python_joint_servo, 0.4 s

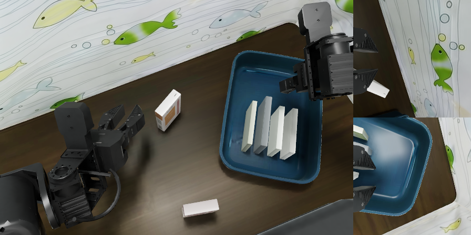R joints -12 -77 19 -134 -143 25 -90, 352 -334 128, 25 -22 -94, -30 -94 14, 31. L joints -9 17 3 -137 91 88 51, 423 67 162, 64 -45 -63, -45 -88 18, 30. Camera 159 55 766, 33 -13 -94, -36 -93 0
right.servo_j([-0.216, -1.343, 0.325, -2.343, -2.498, 0.430, -1.562])
right.gripper.move(0.031)
left.servo_j([-0.163, 0.300, 0.044, -2.392, 1.589, 1.537, 0.882])
left.gripper.move(0.030)

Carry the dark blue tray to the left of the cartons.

right.servo_j([-1.012, -1.421, 1.154, -2.322, -2.644, 0.213, -1.570])
left.servo_j([-0.456, 0.431, -0.352, -2.176, 2.121, 1.293, 1.387])
